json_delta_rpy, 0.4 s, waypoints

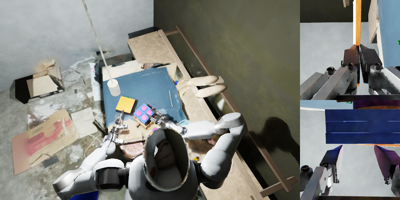R 485 50 156, 68 69 -25, -72 69 -5, 45. L 498 251 158, 95 -32 5, 4 -2 -100, 6. Camera -86 40 1342, 50 0 -87, -3 -100 -2

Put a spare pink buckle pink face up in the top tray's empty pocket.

{"right": {"position": {"x": 3.1, "y": 5.4, "z": 38.3}, "rotation": {"roll": -4.8, "pitch": 7.2, "yaw": 6.2}, "grip": 0.86}, "left": {"position": {"x": -0.7, "y": -0.8, "z": -0.2}, "rotation": {"roll": 0.0, "pitch": 0.0, "yaw": -0.1}, "grip": 0.00}}
